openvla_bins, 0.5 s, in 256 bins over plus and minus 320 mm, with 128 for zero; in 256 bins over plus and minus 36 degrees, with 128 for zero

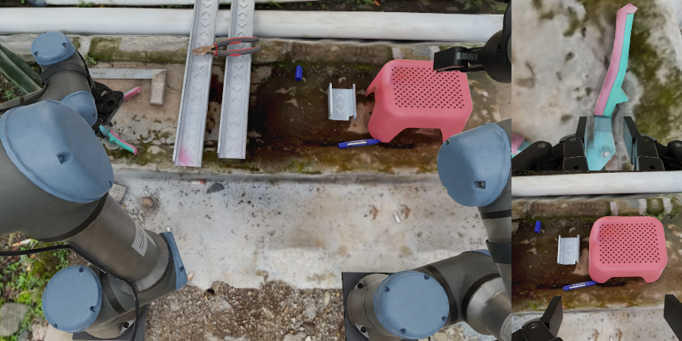R 353 -173 662, 2 -12 99, 100 4 -2, 88. L -403 -110 1047, -2 42 91, -39 83 -39, 34. Camera 973, -1 -36 -93

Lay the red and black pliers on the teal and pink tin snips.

128 128 128 128 128 128 255 128 124 118 128 112 85 110
